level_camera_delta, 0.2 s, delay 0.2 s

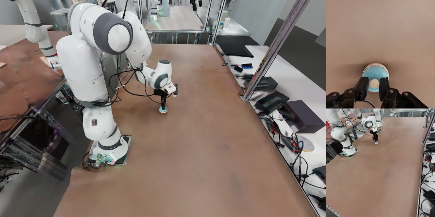R 6 723 718, 0 100 1, -11 1 -99, 20. Camera 776, 0 72 69, 100 0 0

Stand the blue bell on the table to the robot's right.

R515462435499499500480
